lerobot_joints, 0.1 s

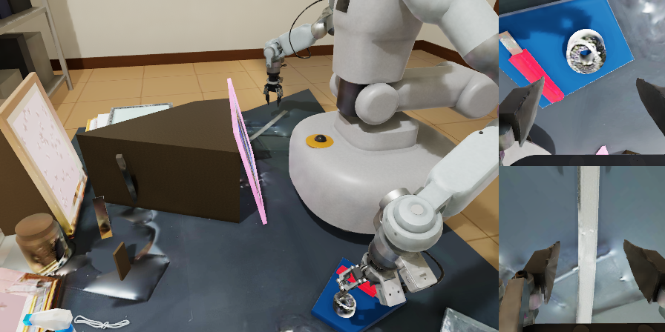R joints -88 44 59 55 144 -7 62, 68 -726 107, -5 -5 -100, -75 66 0, 56. L joints 88 -47 -49 -81 -152 19 -71, 192 487 134, 3 -29 -96, 99 11 0, 81. Camera 548 946 818, -17 -82 -54, -98 20 0
{"right_j1.pos": -87.5, "right_j2.pos": 44.3, "right_j3.pos": 58.9, "right_j4.pos": 55.5, "right_j5.pos": 144.0, "right_j6.pos": -6.7, "right_j7.pos": 62.0, "right_grip.pos": 60, "left_j1.pos": 88.0, "left_j2.pos": -46.6, "left_j3.pos": -48.7, "left_j4.pos": -81.1, "left_j5.pos": -151.9, "left_j6.pos": 18.6, "left_j7.pos": -71.2, "left_grip.pos": 87}

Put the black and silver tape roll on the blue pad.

{"done": true}
